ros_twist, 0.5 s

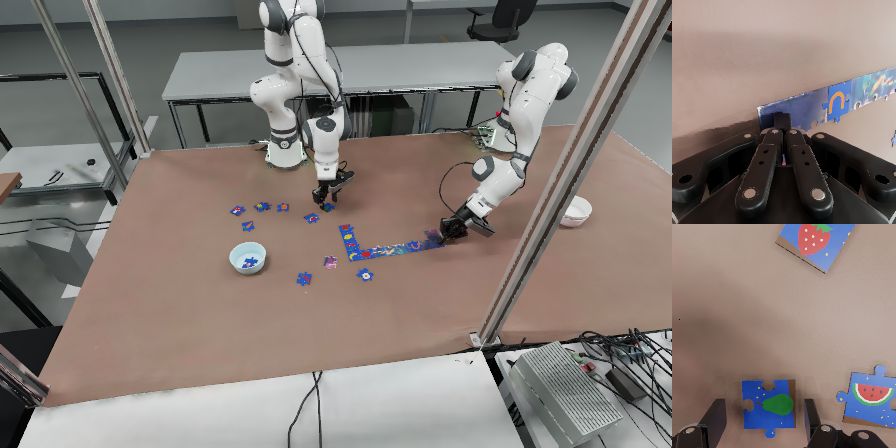R 338 -374 21, 1 0 -100, 62 -79 0, 63. L 587 7 16, 1 -57 -82, 1 -82 57, 0. Camera 1492 -486 987, -73 9 -68, 12 99 0

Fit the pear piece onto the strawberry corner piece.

right_twist: {linear: {x: 0.000, y: 0.000, z: -0.012}, angular: {x: 0.00, y: 0.00, z: 0.00}}
right_gripper: {position: 0.062}
left_twist: {linear: {x: 0.000, y: 0.000, z: 0.000}, angular: {x: 0.00, y: 0.00, z: 0.00}}
left_gripper: {position: 0.000}
